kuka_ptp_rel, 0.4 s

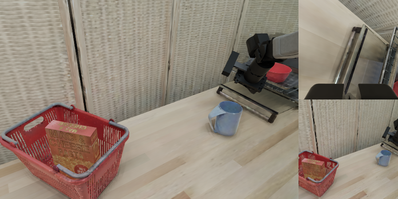R joints -29 111 81 -23 5 -58, 397 -278 95, 48 -37 -80, 32 -77 55, 0. Camera 4 465 497, 72 -47 -51, -55 -84 1

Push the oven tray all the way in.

PTP_REL {A1 -3.44, A2 4.42, A3 4.61, A4 0.36, A5 0.06, A6 0.09}
